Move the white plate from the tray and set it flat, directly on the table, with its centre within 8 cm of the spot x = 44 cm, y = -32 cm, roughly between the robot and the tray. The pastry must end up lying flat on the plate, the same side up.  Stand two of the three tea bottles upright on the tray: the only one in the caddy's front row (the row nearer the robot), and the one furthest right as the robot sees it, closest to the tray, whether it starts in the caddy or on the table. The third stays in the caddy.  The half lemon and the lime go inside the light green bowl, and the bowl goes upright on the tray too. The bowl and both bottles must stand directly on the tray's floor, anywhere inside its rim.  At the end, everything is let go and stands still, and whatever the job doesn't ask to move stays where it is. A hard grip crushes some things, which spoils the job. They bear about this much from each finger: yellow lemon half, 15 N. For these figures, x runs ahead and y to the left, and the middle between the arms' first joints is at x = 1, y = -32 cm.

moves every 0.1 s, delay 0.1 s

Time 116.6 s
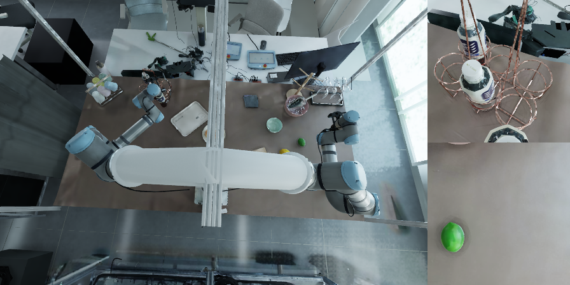C572 R716837375514599501598486514088 L392840459483587547594500535032

L593509436
L619505405
L590502424
L601496401
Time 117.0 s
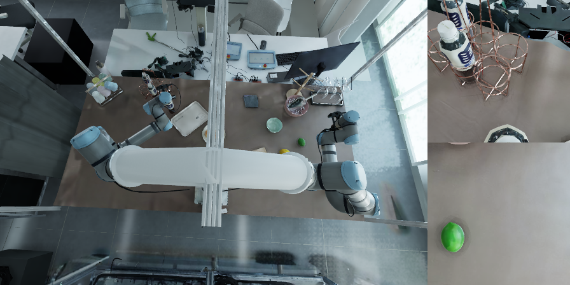C572 R716837375514599501598486514088 L416842440482587546593501536032

L574495423
L576490411500501499490
L562489422
L545491441
